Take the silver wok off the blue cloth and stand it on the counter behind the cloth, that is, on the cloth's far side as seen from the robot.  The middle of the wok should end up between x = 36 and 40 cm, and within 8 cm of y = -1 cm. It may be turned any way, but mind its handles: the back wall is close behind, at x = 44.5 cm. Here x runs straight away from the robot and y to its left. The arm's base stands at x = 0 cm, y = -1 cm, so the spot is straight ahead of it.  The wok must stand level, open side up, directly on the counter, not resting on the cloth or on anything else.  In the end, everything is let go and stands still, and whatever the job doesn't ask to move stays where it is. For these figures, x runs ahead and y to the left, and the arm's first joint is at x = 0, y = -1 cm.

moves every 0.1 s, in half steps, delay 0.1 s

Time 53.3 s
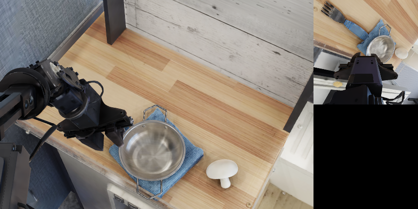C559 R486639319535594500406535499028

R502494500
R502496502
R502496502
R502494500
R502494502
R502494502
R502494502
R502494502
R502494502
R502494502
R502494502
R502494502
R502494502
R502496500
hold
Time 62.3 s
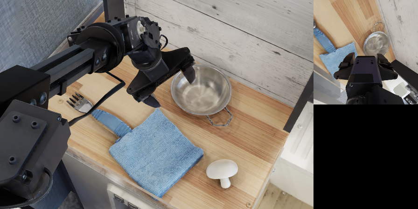C559 R507634339532593517418536455056

R496496500
R496496500
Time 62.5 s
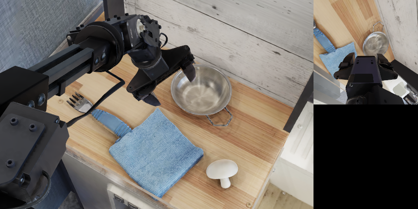C559 R507633339532593517418536455056

R496496500
R496496500
R496496500
R496496500
R496496500
R496496500
R496496500
R496496500
R496496500
R498496500
hold
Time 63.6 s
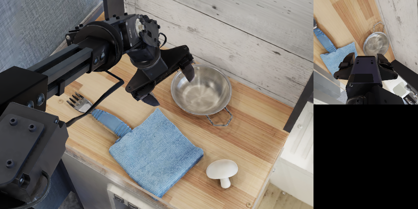C559 R507633339532593517418536455056

hold
hold
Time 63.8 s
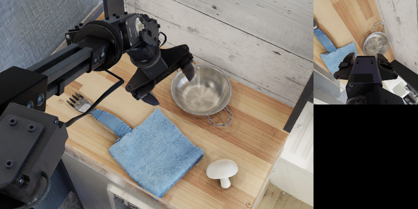C559 R507633339532593517418536455056

hold
hold
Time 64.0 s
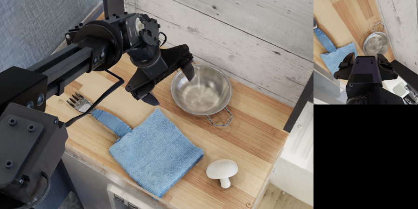C559 R507633339532593517418536455056

hold
hold
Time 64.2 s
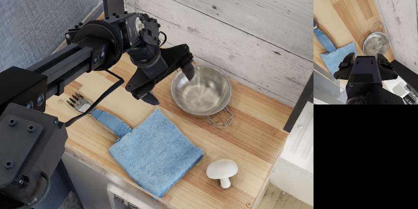C559 R507633339532593517418536455056

hold
hold
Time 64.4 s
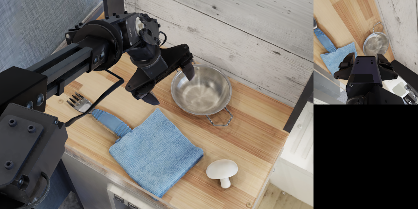C559 R507633339532593517418536455056

hold
hold
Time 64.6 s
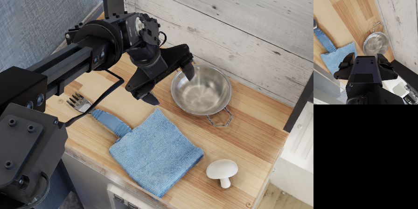C559 R507633339532593517418536455056

hold
hold
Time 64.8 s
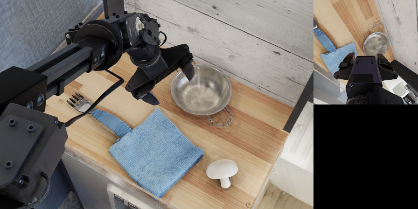C559 R507633339532593517418536455056

done
